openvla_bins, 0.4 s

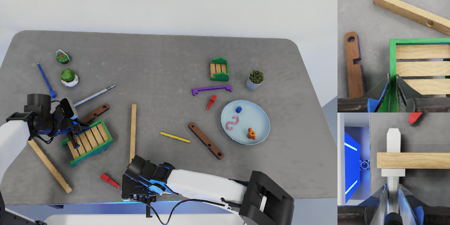R -87 264 793, -32 46 83, -4 -88 48, 13. L -286 51 822, 50 9 86, 52 77 -38, 8. Camera 842, 8 -48 -88

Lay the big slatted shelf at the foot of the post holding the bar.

128 128 128 128 128 128 0 129 125 121 128 128 128 0
